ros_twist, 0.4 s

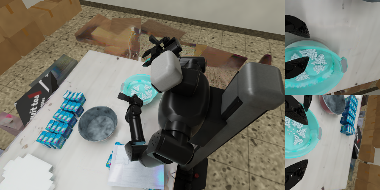R 363 -451 330, 70 26 -67, 34 -94 0, 92. L 366 -222 108, 37 -51 -78, -11 -85 51, 53. Camera 51 429 1182, 19 -55 -81, -94 -33 0

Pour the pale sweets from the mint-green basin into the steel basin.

right_twist: {linear: {x: 0.000, y: 0.000, z: 0.000}, angular: {x: 0.00, y: 0.00, z: 0.00}}
right_gripper: {position: 0.092}
left_twist: {linear: {x: 0.024, y: -0.028, z: -0.052}, angular: {x: 0.00, y: 0.00, z: 0.00}}
left_gripper: {position: 0.053}
